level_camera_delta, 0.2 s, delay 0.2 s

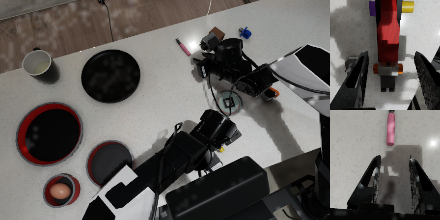R 120 674 412, -44 60 67, 84 1 55, 33. L 109 634 91, 24 96 18, 56 2 -83, 54. Camera 718, 0 95 32, 100 0 0

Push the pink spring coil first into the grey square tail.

R484506515511498506501 L500500500500500500501
